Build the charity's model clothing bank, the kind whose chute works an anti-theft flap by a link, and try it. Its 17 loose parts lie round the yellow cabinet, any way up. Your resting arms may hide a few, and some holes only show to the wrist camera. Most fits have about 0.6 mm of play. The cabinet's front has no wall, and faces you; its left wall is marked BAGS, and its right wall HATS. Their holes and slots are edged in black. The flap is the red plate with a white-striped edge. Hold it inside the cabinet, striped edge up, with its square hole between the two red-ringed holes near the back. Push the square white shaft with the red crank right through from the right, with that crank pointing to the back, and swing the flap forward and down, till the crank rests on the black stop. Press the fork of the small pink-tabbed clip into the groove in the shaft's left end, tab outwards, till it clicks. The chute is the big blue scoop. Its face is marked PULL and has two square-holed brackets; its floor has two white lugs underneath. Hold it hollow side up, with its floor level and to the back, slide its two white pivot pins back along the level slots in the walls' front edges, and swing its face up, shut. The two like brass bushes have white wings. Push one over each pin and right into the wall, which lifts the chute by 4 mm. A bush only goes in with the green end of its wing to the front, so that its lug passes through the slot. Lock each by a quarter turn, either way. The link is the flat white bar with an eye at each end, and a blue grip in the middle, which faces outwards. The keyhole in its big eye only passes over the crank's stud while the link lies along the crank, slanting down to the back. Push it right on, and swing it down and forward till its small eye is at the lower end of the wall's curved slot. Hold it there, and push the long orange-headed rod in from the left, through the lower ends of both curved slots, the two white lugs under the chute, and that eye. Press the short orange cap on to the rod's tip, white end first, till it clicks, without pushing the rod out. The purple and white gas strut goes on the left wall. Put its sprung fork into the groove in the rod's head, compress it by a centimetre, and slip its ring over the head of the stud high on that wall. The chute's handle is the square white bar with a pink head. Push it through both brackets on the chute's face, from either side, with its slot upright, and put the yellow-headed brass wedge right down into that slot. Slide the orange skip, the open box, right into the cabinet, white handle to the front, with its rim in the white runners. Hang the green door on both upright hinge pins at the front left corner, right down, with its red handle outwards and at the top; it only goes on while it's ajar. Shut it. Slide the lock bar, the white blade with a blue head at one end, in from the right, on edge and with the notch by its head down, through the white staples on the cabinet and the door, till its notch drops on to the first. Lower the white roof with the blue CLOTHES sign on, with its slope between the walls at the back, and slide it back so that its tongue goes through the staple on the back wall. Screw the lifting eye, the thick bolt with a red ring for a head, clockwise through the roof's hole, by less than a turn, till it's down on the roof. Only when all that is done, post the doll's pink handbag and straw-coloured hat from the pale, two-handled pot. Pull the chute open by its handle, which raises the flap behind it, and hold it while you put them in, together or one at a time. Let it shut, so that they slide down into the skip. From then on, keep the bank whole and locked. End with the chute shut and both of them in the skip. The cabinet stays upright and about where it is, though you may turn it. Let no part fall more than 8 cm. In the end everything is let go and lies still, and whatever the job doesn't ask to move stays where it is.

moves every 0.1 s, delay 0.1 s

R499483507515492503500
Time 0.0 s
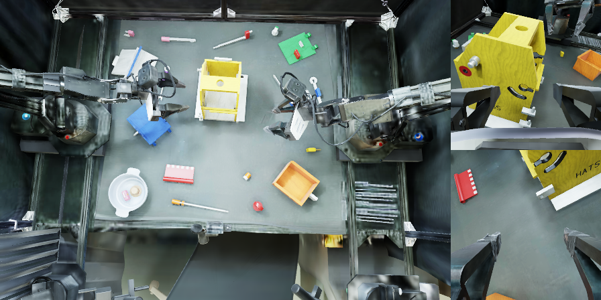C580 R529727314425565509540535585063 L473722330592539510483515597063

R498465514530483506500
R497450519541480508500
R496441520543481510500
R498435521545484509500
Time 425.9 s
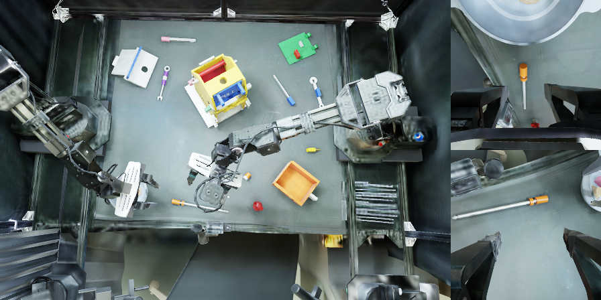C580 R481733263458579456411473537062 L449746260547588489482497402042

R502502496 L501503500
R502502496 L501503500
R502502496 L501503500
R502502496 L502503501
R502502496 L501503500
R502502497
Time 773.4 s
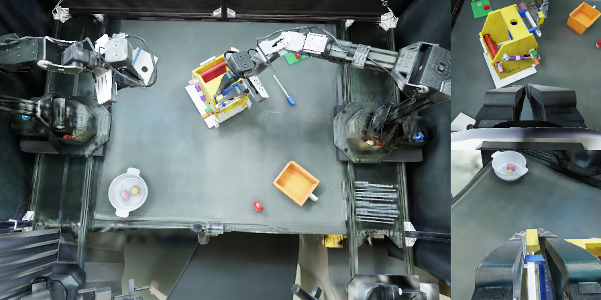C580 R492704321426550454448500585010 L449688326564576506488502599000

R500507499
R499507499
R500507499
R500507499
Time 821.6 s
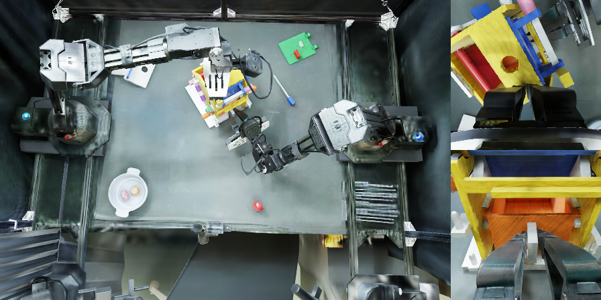C580 R502752332447514584585498553009 L490713334499600497496503600000

R496505510 L496512502500500503500
R497506509500501500492 L496511502500500503500
R497505506 L496511502499500503500
R499505505 L496511501500500503500
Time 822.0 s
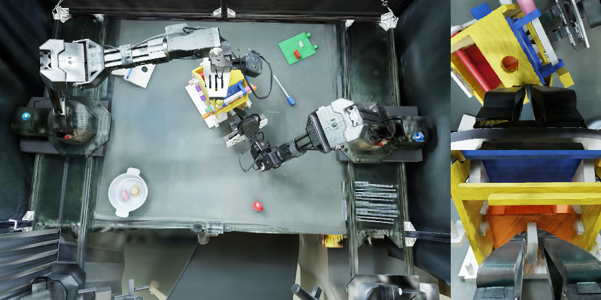C580 R501752334447512584585499553009 L490713334499600497496503600000

R500505504 L497510502
R500505504 L496511502500500503500
R500505504 L496511502500500503500
R499505502 L496511501499500503500
R500505503 L496511502499500503500
R500505502 L496511502500500503500
R500505503 L496510502500500503500
R500505503 L496511501499500503500
R500505503 L496510501500500503500
R500504502 L496510502500500503500
R500505502 L496510501500500503500
R500500500500500500492 L496510501500500503500
R500500500 L497510502
L496510501500500503500
L496511501500500503500
R500501500500500500514 L496511501499500503500
R500501500500500500514 L496511501499500503500
R501501500500500500511 L496511502500500503500
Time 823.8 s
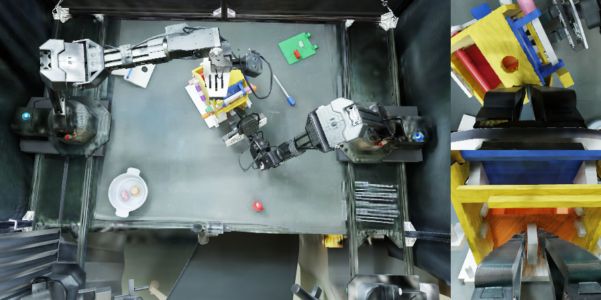C580 R500752335447512584585499553015 L490713334499600497496503600000

R501501498 L496511502500500503500
R500502498 L496511502500500503500
R501502498 L496511501500500503500
R501502498 L496511501500500503500
R501502498 L496510501500500503500
R502502498 L496511502500500503500
R501502498 L496511501500500503500
R501501498 L496511501500500503500
R501502497 L496511501500500503500
R501501497 L496511501500500503500
R501502498 L497510502
R501501498 L496510502499500503500
R501502497 L496510501500500503500
R501501498 L496510501500500503500
R501502498 L496510501499500503500
R501502498 L496511501499500503500
R501502498 L496510501500500503500
R502502498 L496510503500500503500
R501502498 L496510502499500503500
R501502498 L496511501500500503500
R501501498 L496511501500500503500
R501502497 L496511501500500503500
R501502498 L496511502499500503500
R501501498 L496511501500500503500
R501502498 L496511501500500503500
R501501498 L496510501500500503500
R501502498 L496510501500500503500
R501501498 L496511501500500503500
R501502498 L497510502
R502502499 L498499501
R502502499 L499479501500500501500
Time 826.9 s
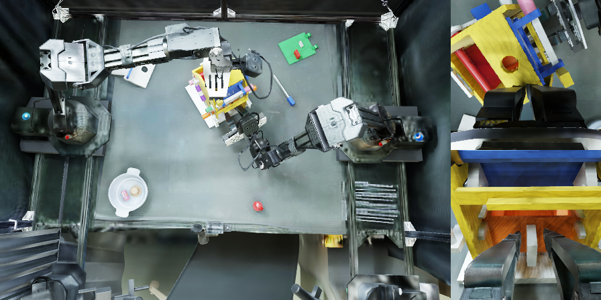C580 R500752335447512584585499553022 L490713334499600496496503600000

R501502498 L499469500
R501502498 L499473500
R501502498 L498479501501500497500
R501501498 L498487501500499497500
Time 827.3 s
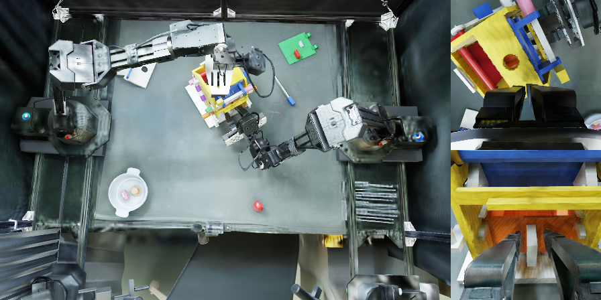C580 R500752335447512584585499553022 L491709334495600496496504600000

R501502498 L497488501500499497500
R501501498 L498488501500500497500
R501502498 L498488500500500497500
R501502498 L498487500501500497500
R501502498 L498488500501500497500
R501502498 L497488500
R501502497 L498487501500500497500
R501502498 L498487501500500497500
R501501498 L497488500
R501502498 L498488500
R502502498 L497488500
R501502498 L497488501501499497500
R501502498 L497488500
R501501499 L497488500
R501502498 L497488500
R501502498 L497488501
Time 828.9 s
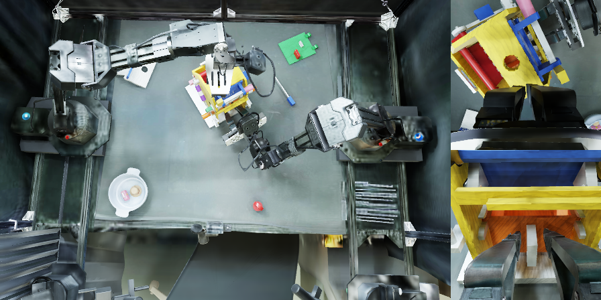C580 R500752335447512584585499553022 L491709334496600496496503600000

R501502499 L496488500
R501502498 L496488500
R501502498 L496488500
R501501498 L496488500
R501501498 L497488500
R501502499 L496489500
R501501498 L496487501
R504501494 L496488500
R507500491 L496488500
R511498482 L496488500
R515497474 L496488500
R515494468499497501500 L497488500
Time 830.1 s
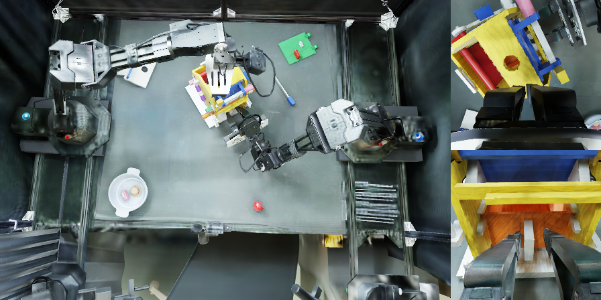C580 R502752333448512585585499552022 L491709334496600496496503600000

R513493466498496501500 L496488501
R500491456494485502524 L496488500
R488489446490475503524 L496488501
R482488436487468503514 L497488500
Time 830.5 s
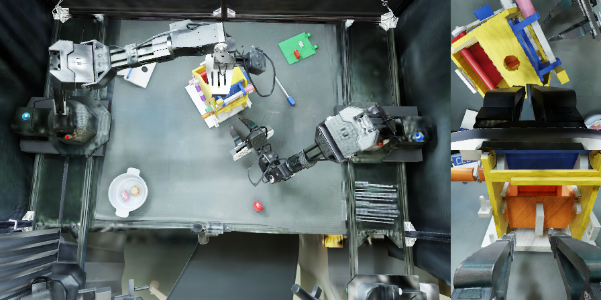C580 R504750321439514578579502561038 L491709334496600496496503600000

R482487429486465503500 L496488500
R490486426486464501500 L496488500
R496486424487463499500 L496487500
R506485424488463497500 L496489500
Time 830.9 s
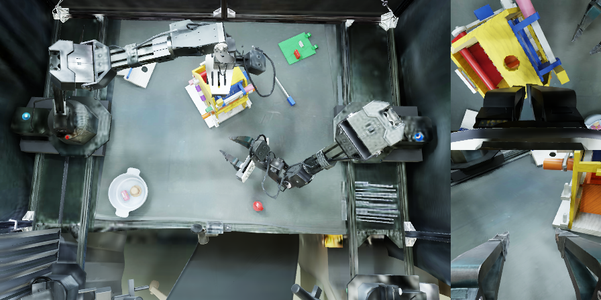C580 R497745297413522545548516586045 L491709334496600496496503600000

R514485425489464496500 L497488500
R523484427491465495500 L497488500
R530484429493465494500 L497488500
R539484434494465493500 L497487500
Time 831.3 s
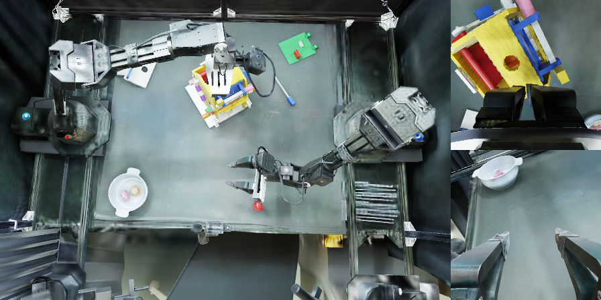C580 R500739273404529502510527596045 L491709334496600496496503600000

R546485438496465492500 L496488500
R554486445499466491500 L497489500
R561489451502466490500 L497488501
R567492461506467489500 L496488501
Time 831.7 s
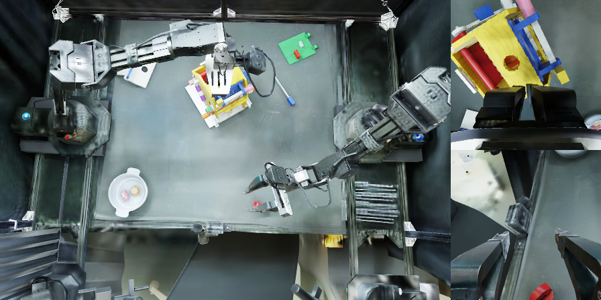C580 R515733252415536463474533591045 L491709334496600496496503600000

R570497469509468488500 L497488500
R558505500516478486500 L496488500
R544513528523487485500 L496488500
R517515552520502487500 L496489500
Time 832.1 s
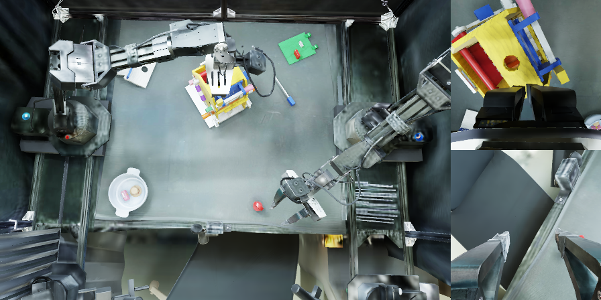C580 R536731245437553443450528582045 L491709334496600496496503600000

R495514565516513491500 L496488501
R484512570512519494500 L497488500
R483511571511521495500 L496488500
R486510570509521496500 L497489500
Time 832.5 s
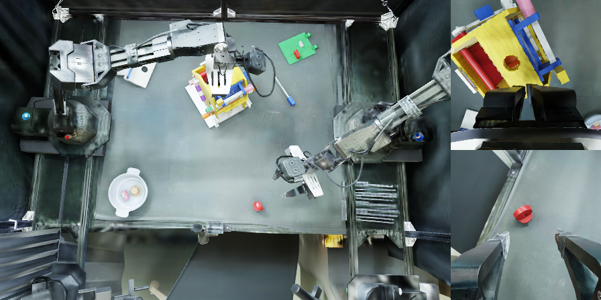C580 R534734267436567463466518592045 L491709334496600496496503600000

R487509571508522496500 L497488500
R492508571506523496500 L496489500
R496509571505523496500 L497489500
R502508571504524496500 L497488500
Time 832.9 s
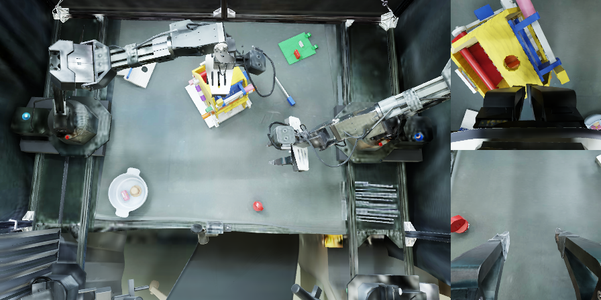C580 R529735293431571487493511599045 L491709334496600496496503600000

R506509571503524495500 L497489500
R512508571502525495500 L497489500
R516508570502525496500 L496489501
R523509567502525496500 L497489500
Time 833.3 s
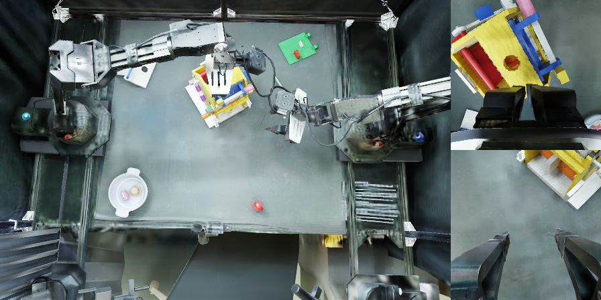C580 R531736319433573511523507597045 L491709334496600496496503600000

R527508566501526496500 L497488500
R532508563501526496500 L497488500
R537508562500527496500 L496488500
R542508557500526497500 L497488500
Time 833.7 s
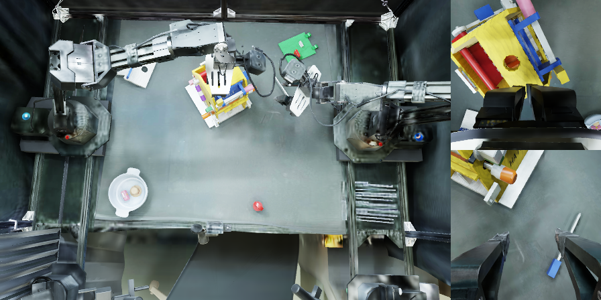C580 R540737343441574533552503585045 L491709334496600496496503600000

R546508555499527497500 L497489500
R552508550499527497500 L497489500
R555508546499528497500 L497489499
R549508535499523497500 L497488500
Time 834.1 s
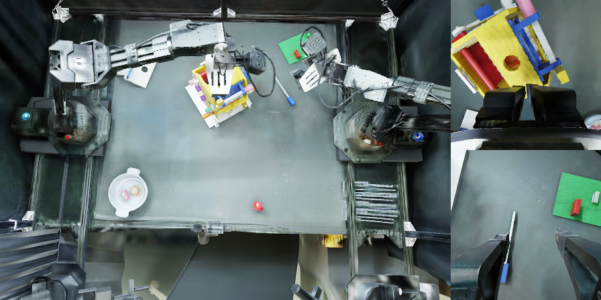C580 R557737364456574551577502564045 L491709334496600496496503600000

R541508525498519497500 L497488500
R524507512498511498500 L496488501
R510507503498505499500 L497489500
R503507498 L497488500
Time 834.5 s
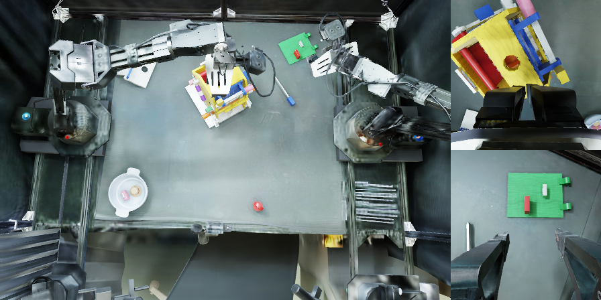C580 R570738373469575559588500547045 L491709334496600496496503600000

R501506498 L496489500
R501506498 L496489501
R501506498 L496488500
R500506498 L497488500
R501506498 L497488500
R501506498 L497488499
R501506498 L497489500
R501506498 L497489500
R500506498 L497488500
R500506498 L497489500
R501506498 L496488500
R500505497 L497489500
R500505497 L496488500
R501506497 L497488500
R501506498 L497488500
R501506498 L496489501
R501506498 L497489500
R501506498 L497489500
R501507497 L496488499
R500506497 L497488501
R500506497 L497488501
R501506498 L497489500
R501506498497500498500 L490490498501499492500
R501506498 L483491496502498487500
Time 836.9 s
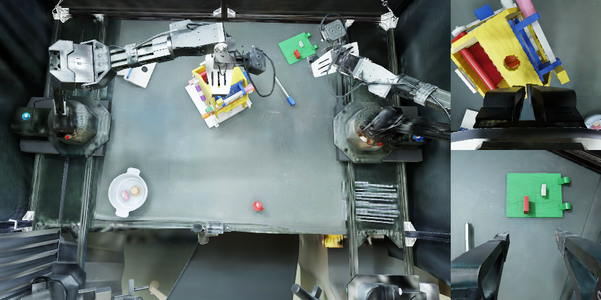C580 R570738373469574559589501547045 L491709334497600497496503600000

R501506498 L464479492503497479500
R500504499 L448469489503497474500
R500505499 L439463487503497472500
R500504499 L437465486503497473500
